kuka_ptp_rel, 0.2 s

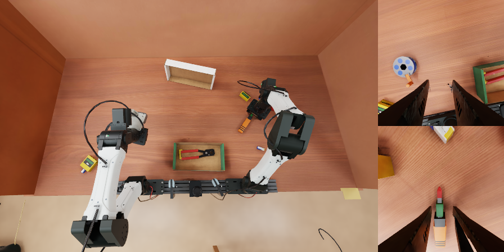R joints -12 118 81 -52 0 26, 367 -327 17, 0 0 -100, -62 -78 0, 39. L joints 0 63 52 -60 5 15, 234 239 149, 33 -8 -94, -25 -97 0, 42. Camera 39 25 878, 30 0 -95, -1 -100 0

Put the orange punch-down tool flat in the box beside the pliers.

R: PTP_REL {A1 -0.02, A2 -0.12, A3 -0.22, A4 0.08, A5 0.00, A6 -0.02}
R: GRIP(40.0)
L: GRIP(41.2)
